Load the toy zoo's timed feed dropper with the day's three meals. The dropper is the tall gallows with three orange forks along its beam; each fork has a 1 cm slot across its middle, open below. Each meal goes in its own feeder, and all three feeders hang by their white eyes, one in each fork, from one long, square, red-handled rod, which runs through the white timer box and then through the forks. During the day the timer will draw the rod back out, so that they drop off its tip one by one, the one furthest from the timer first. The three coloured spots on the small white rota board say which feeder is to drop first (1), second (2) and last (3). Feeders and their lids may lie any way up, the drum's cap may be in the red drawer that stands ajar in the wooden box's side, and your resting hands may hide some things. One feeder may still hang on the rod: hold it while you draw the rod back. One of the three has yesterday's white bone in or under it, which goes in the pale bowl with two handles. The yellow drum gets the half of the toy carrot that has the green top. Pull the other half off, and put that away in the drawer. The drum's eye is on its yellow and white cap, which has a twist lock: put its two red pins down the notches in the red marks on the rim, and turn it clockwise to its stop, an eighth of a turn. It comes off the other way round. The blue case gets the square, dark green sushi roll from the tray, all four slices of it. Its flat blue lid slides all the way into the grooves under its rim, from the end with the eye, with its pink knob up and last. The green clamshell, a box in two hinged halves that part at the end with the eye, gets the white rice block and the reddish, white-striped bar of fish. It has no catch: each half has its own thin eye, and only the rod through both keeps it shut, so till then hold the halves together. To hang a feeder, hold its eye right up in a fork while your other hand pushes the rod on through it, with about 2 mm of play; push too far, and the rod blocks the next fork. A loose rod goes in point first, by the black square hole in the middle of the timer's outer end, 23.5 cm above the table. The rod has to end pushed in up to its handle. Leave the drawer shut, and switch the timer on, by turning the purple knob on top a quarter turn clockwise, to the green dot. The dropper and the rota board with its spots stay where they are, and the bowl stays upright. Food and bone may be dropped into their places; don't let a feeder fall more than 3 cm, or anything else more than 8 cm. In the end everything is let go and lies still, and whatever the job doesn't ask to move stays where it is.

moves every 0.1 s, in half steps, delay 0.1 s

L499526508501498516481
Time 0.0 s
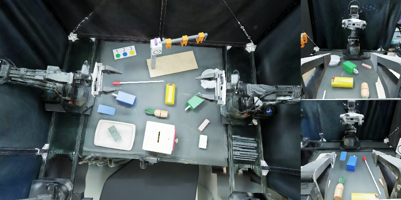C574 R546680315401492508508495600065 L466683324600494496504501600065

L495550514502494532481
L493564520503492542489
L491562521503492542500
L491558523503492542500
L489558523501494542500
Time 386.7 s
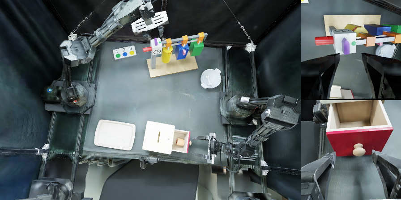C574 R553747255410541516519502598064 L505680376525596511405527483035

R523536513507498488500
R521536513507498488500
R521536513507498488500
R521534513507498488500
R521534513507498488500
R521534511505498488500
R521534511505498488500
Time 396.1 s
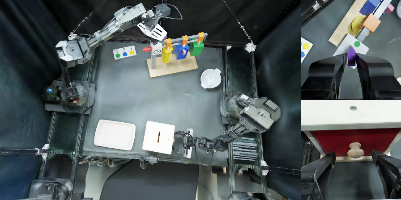C574 R526755262412544516517498599064 L505690377525596512431509572012

R516534507501500486500 L508496501527594508500
R516534507501500488500 L508496499529596508500
R519534509501500488500 L508496499518560505500
R518532507501500488500 L508496501508522499500
R518532507501500488500 L506498500504506498500
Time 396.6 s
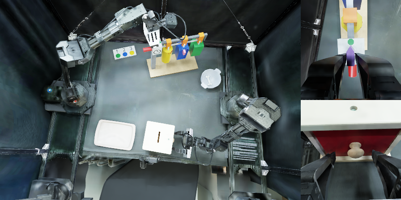C574 R526755262412545516517498599064 L506690377526596512484492598012

R519534509501500488500 L506496502
R518532507501500488500 L508496499
R519532509501502488500 L508498499
R519532509501502488500 L508498499
R518534507501500488500 L508498499
R518532507501500488500 L508498499
R518532507501500488500 L508498499
R518534507501500488500 L506498502
R518534507501500488500 L506498502
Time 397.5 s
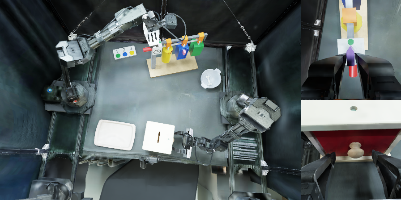C574 R526755262412545516517498599064 L506690377526596513486491599012

R518534507501500488500 L504498502
R518534507501500488500 L504498502
R518534507501500488500 L504498502
R518534507501500488500 L504498502
R521534509501502488500 L504498502
R521534509501502488500 L504498502
R516526507501502490500 L504498502
R516524507501500490500 L506496502
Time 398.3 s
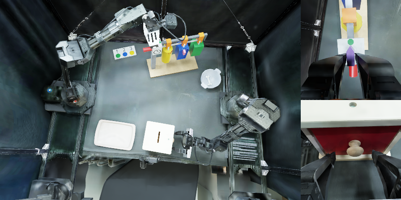C574 R526756262412545516517498599064 L506690377526596513486491599012

R514524505501500490500 L504498502
R514524505501500490500 L504498502
R514522505501500490500 L504498502
R514522505501500492500 L504498502
R514520505501500492500 L504498502
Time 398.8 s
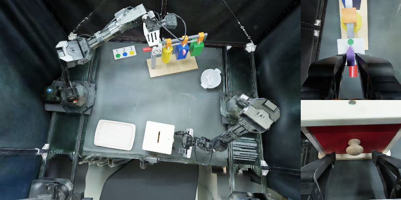C574 R526756262413546516517498598064 L506690377526596513486491599012

R514522503501500492500 L504498502
R514522503501500492500 L504498502
R514522505501500492500 L506496502
R514520505501500492500 L504498502
R514520505501500492500 L504498502
R514520505501500492500 L504498502
R514522505501500492500 L504498502500500498528
R514520505499500492500 L504498502500500498528
R512520505501500492500 L502498500500498500518
R510518505501500492500
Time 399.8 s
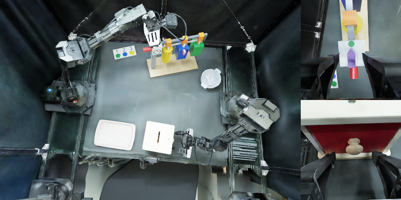C574 R527757262413547516517498598064 L507689378528595514487490599038

R512518505502500494500
R510516505502500494500 L502500496
R510516505502500494500 L502498496
R530508502 L494478492
R552502497 L487456491
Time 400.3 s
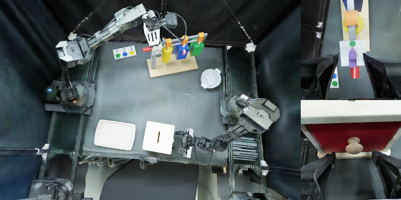C574 R527757262414547517518497598064 L506689378528595514487489598039

R566492492 L473448486
R569482486 L463452480
R559468490 L444464472
R552456495 L428472465
R542460497 L434490466
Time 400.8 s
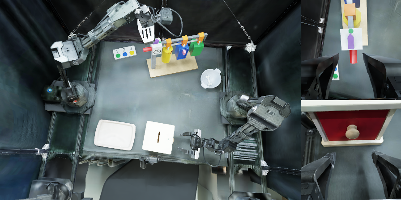C574 R537752260414548517518497598064 L499679375527595514486489598039

R540460497 L432502466
R542454495 L429512462
R540458495 L434514464
R530480496 L434516464
R520500501 L434518466
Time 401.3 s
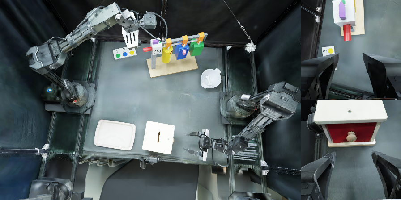C574 R543740259414547518519497598064 L484678368529595515487489598039

R514510501 L438516466
R512512499502496496500 L458518477
R512510497502496496500 L467518480496500504500
R512510497502496496500 L471518482496500504500
R512510497502496496500 L471516482496500504500
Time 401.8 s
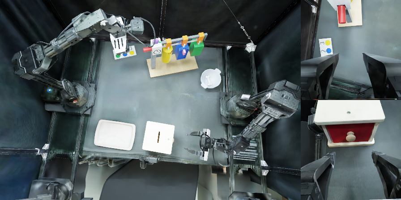C574 R544739260414548518519498598064 L473679363529595515487489598039

R512512497502496496500 L475516484496498504500
R512512499502496496500 L479518487496498504500
R512512499502496496500 L485516487496500504500
R512510497502496496500 L487518489496500506500
R510510497500496496500 L485518489496498506500
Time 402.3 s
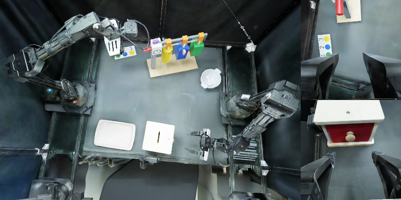C574 R544739260414548518519497598064 L468679361530594515487489598039

R510510497500496496500 L485516489496498506500
R512510495502496496500 L489516491496498506500
R512512497502496496500 L494516492494498504500
R510512497502496496500 L498518494494500506500
R512512497502496494500 L500516496496498506500
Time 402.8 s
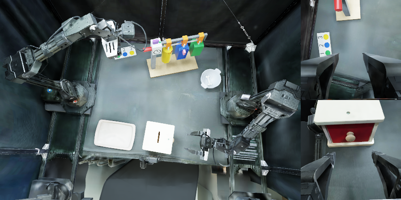C574 R544739260414547518519497598064 L465679360530594515487489598039

R512512497502496494500 L500516498496498506500
R510512497 L500516496496498506500
R510512495 L502516496494498504500
R510510497 L500516496496498504500
R510510497 L500516496496500506500
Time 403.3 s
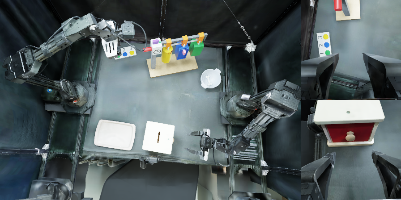C574 R544739260414548518519497598064 L465679360530594515487489598039

R510510497 L502516496496500506500
R510510497 L502516498496498506500
R510510497 L502516498496498506500
R508508497 L502516496496498504500
R508508497 L502516496494500504500
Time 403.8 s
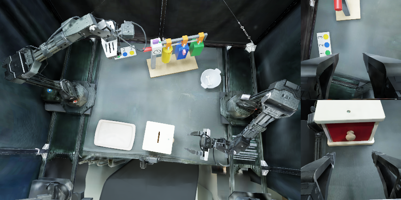C574 R544740260414548518519497598064 L465679360530594515487489598039

R508508497 L502516498494498506500
R508508497 L502514498496498506500
R508508497 L502516498496500506500
R508508499 L502516498496500506500
R504504500 L504516498496498506500
R502504500 L502516498496498506500
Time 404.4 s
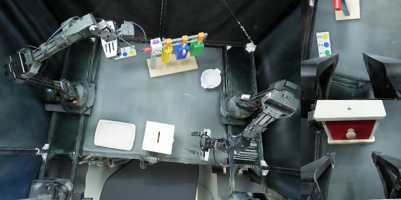C574 R545740259415549517518497598064 L465679360530594515487489598039

L502516498496498506500
L504516498496498504500
L504516498496498504500
L502514498496498504500
L502514496494498506500
L502514498496498506500
L502516496496500506500
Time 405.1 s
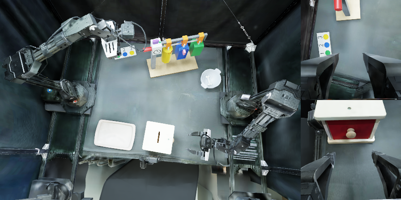C574 R545740259415549517518497598064 L465679360530594515487489598039

L502516498496498506500
L504516498496498504500
L504516498496498504500
L502514498496498504500
L502514496494498506500
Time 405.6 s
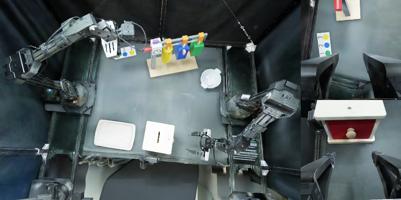C574 R545740259415549517518496598064 L465679360530594515487488598039

done
